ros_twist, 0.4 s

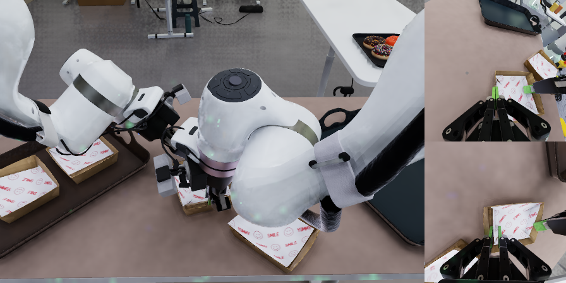R 348 5 27, 24 6 -97, 94 25 24, 15. L 464 44 36, -9 -69 -72, -91 -23 34, 2. Camera -82 17 564, 75 -2 -66, -3 -100 0

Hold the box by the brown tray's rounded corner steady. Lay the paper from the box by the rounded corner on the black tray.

right_twist: {linear: {x: -0.001, y: 0.000, z: 0.001}, angular: {x: 0.00, y: 0.01, z: 0.00}}
right_gripper: {position: 0.000}
left_twist: {linear: {x: 0.002, y: 0.002, z: -0.001}, angular: {x: 0.00, y: 0.00, z: 0.00}}
left_gripper: {position: 0.002}
